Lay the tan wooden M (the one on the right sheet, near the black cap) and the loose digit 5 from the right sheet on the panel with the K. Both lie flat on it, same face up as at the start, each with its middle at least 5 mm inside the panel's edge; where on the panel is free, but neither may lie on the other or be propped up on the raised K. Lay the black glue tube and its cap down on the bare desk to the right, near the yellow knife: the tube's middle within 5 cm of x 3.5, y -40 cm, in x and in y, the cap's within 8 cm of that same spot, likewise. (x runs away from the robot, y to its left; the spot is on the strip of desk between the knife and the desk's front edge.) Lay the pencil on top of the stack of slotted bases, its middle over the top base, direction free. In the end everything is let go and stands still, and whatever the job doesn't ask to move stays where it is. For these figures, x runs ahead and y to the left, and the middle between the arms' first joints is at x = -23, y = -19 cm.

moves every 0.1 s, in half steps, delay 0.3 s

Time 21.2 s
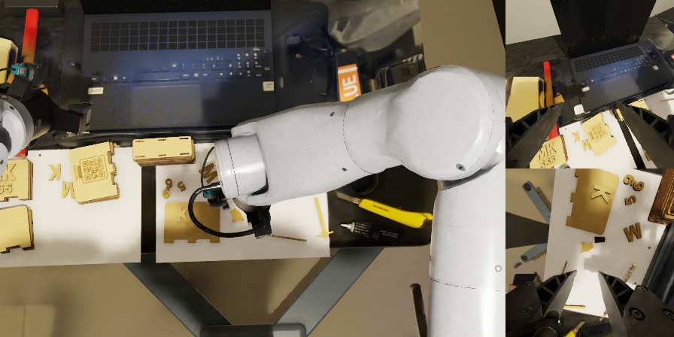C576 R499760302500600499476501597031e549636297 L428727337516583553596498474083e385668232

R469506502500492500500
R475504503500494502500
R479504502
R484504501500496500500
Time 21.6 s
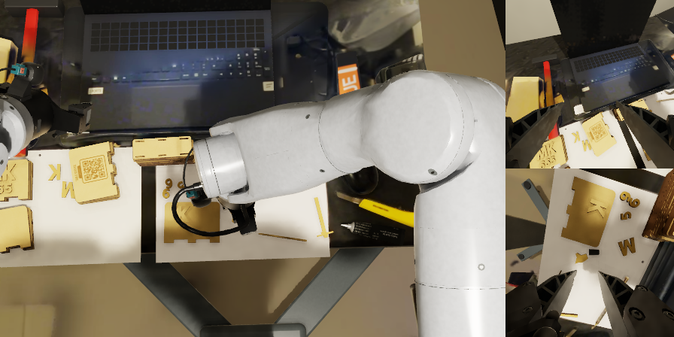C576 R494761303501600500472500596031e544637297 L428727337516583553596498474083e385668232

R484504501
R485504503500496500500
R485504501
R485502501500496500500
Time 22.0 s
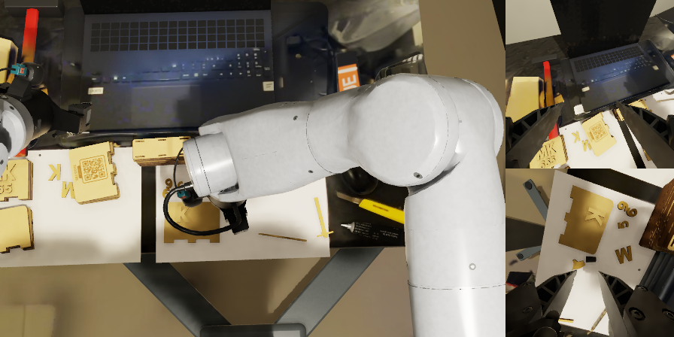C576 R491762304500600500470500595031e541638296 L428727337516583553596498474083e385668232

R490502500
R494502499
hold
hold
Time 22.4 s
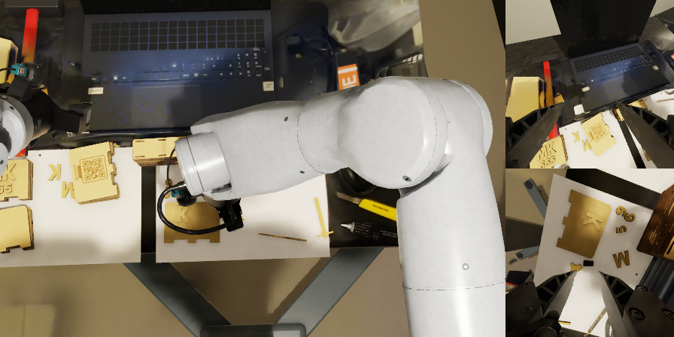C576 R489762305501600500468501595031e539639296 L428727337516583553596498474083e385668232

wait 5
R500514502
R499528504500498500500
R502540502
R504540499
R504528499
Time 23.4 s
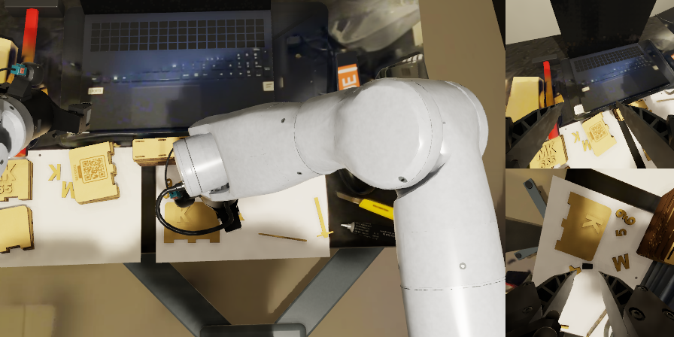C576 R488766305500600500467500594031e538642296 L428727337516583553596498474083e385668232

R504514501500500500478
R502504500500500500478
R504502501500500500488
R504502501500502500493
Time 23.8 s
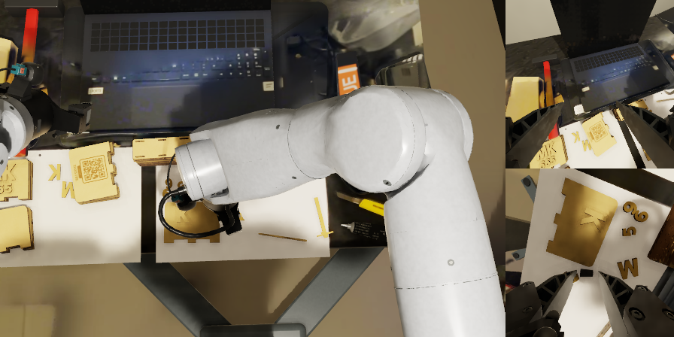C576 R488770304500600500466500594022e537645296 L428727337516583553596498474083e385668232

R504502501500502500493
R504502501500500500493
R504494501
R504486501
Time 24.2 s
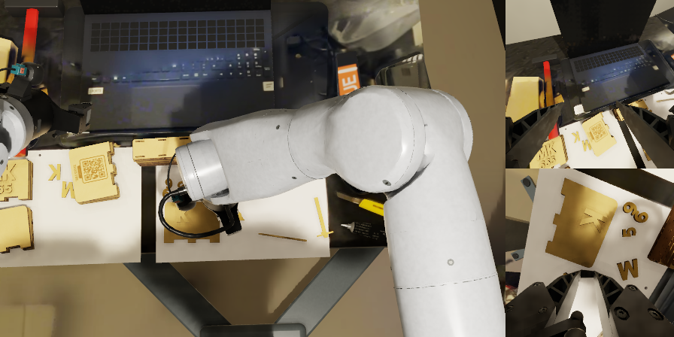C576 R488770305500600500467500594018e537645296 L428727337516583553596498474083e385668232

R504468503500502498483
R504456503
R502470502
R504488503
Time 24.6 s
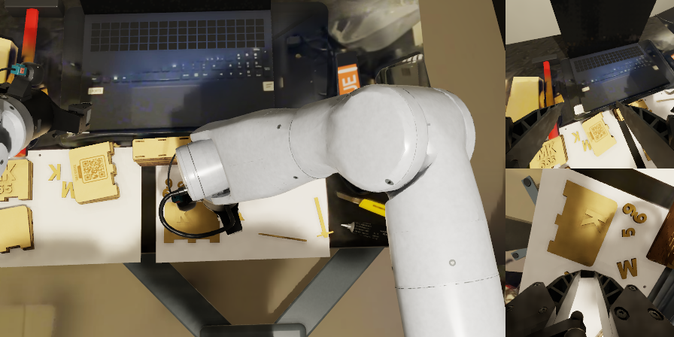C576 R488768304500600500466500594018e537643296 L428727337516583553596498474083e385668232

R504498501
R504498503
R504498501
R504498501
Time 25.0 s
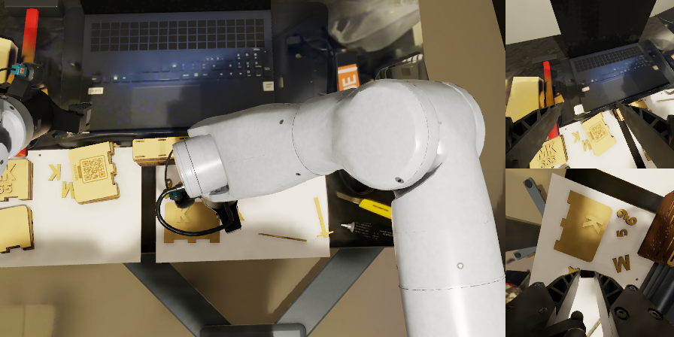C576 R488764304500600500467500594018e540640296 L428727337516583553596498474083e385668232

R504498503
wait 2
R526488501500516500490
R549478499500532500490
R565482499500538500490
R570488497500540500490
R574494496498540500490
R574496496498540502490
R574498496500540500490e565486490
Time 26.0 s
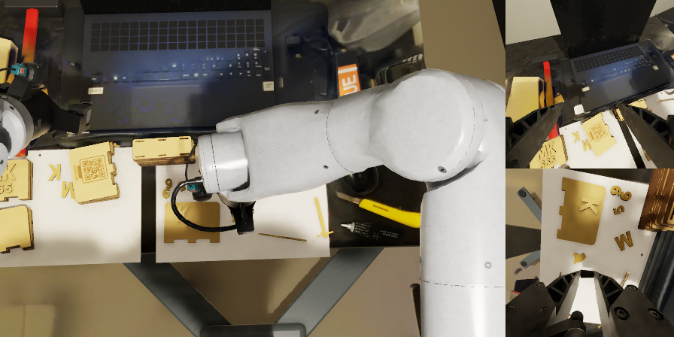C576 R499761304500600500491500600018e551638297 L428727337516583553596498474083e385668232

R578498495500542500490e560484487
R576498498500540500490
R578500499500540500490
R574502496500540500490
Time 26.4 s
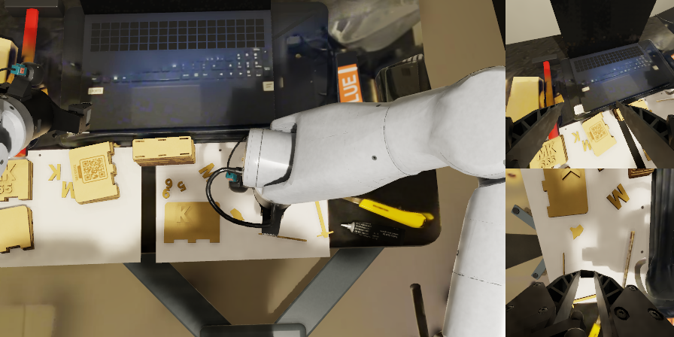C576 R513760303499600500519500598018e565638295 L428727337516583553596498474083e385668232

R574504494498540500490
R574510494498540500490
R574516496500542500490
R560530493500540500490
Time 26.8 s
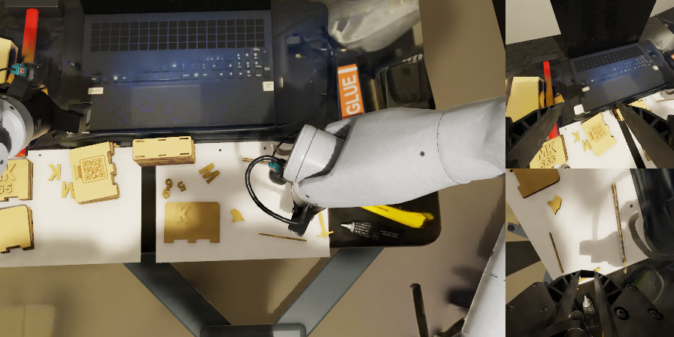C576 R527761302499600500546500589018e577637292 L428727337516583553596498474083e385668232

R544540492498534500490
R528532493498520500490
R515524497498508498490
R505524497
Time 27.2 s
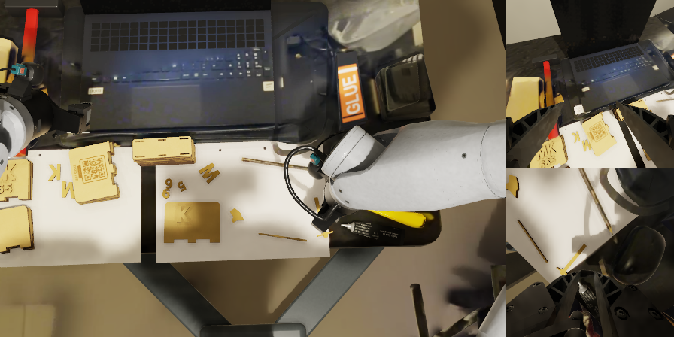C576 R538766302499600500568500574018e585639288 L428727337516583553596498474083e385668232

R500516498500500500514
R500506498500500500509
R502502498500500500506
hold
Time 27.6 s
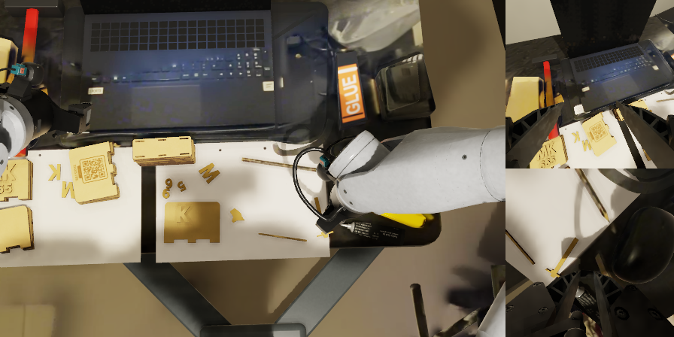C576 R540770302500600500570500571023e586643288 L428727337516583553596498474083e385668232

hold
hold
hold
R502490498
